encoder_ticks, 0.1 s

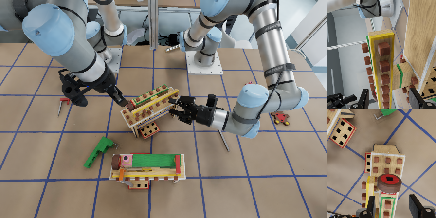R joints 97 -73 69 -79 -77 58, 557 -105 342, -16 20 -97, -78 -62 0, 50. L joints -83 -123 -78 -139 34 -97, 539 85 260, -40 -90 -18, 22 9 -97, 59. Camera 869 24 809, -50 5 -87, 2 100 4
3156,1218,2835,1147,1169,2713,50,1109,653,1161,464,2430,944,59

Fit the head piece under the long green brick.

3139,1236,2809,1167,1158,2667,50,1106,654,1177,486,2457,941,58
